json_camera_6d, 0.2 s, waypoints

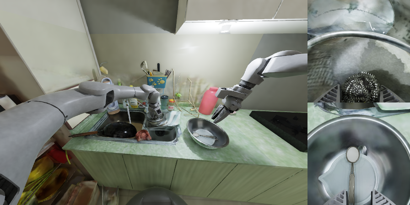R 406 113 571, -26 81 53, 24 -48 84, 29. L 15 135 843, 7 59 80, -87 43 -25, 47. Base. Camera 554, 0 -87 -49
{"right": {"position": [0.406, 0.113, 0.571], "rotation": [-0.937, -0.342, 0.069, 0.238, -0.482, 0.843], "gripper": 0.029}, "left": {"position": [0.015, 0.135, 0.843], "rotation": [0.496, 0.679, -0.541, -0.866, 0.435, -0.248], "gripper": 0.047}, "base": [0.000, 0.000, 0.000]}

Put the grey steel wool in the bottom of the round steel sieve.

{"right": {"position": [0.406, 0.113, 0.571], "rotation": [-0.937, -0.343, 0.069, 0.238, -0.481, 0.844], "gripper": 0.030}, "left": {"position": [0.015, 0.150, 0.850], "rotation": [0.499, 0.677, -0.542, -0.864, 0.434, -0.254], "gripper": 0.043}, "base": [0.000, 0.000, 0.000]}
